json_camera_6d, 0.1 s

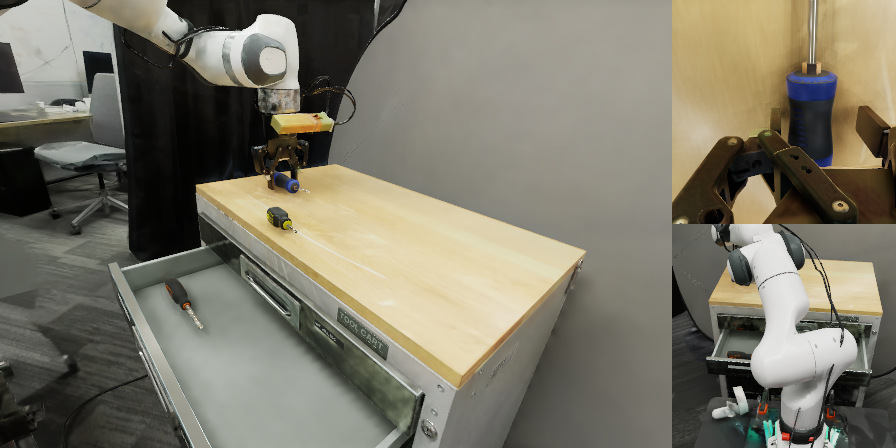R -129 -98 806, -3 90 44, -76 27 -59, 62. Camera 265, 7 -91 -41
{"arm": {"position": [-0.129, -0.098, 0.806], "rotation": [0.644, 0.353, -0.678, -0.764, 0.265, -0.588], "gripper": 0.062}}

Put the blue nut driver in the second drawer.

{"arm": {"position": [-0.121, -0.094, 0.812], "rotation": [0.665, 0.341, -0.665, -0.747, 0.283, -0.602], "gripper": 0.022}}
